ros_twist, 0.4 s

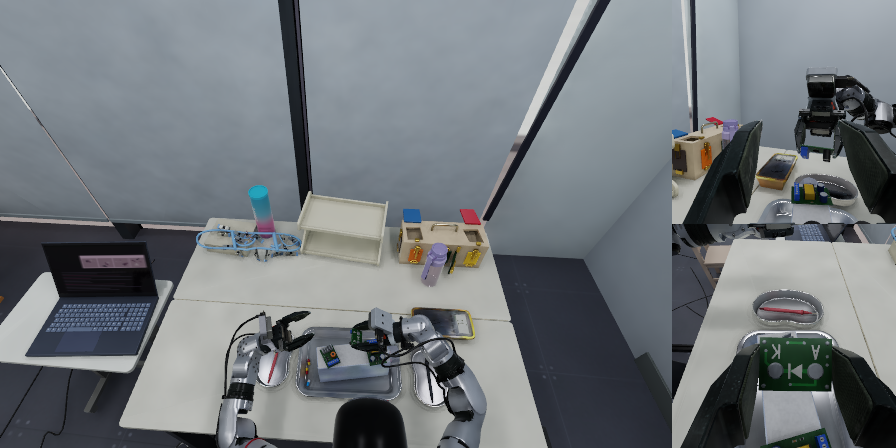R 308 17 214, 3 92 -40, 100 -3 0, 43. L 312 136 267, 24 -88 41, -97 -26 1, 54. Camera -75 47 1052, 68 3 -73, 5 -100 0

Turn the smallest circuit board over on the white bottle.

right_twist: {linear: {x: 0.004, y: 0.017, z: -0.103}, angular: {x: -1.01, y: 0.02, z: 0.02}}
right_gripper: {position: 0.032}
left_twist: {linear: {x: 0.000, y: -0.001, z: 0.001}, angular: {x: 0.00, y: 0.00, z: 0.00}}
left_gripper: {position: 0.054}
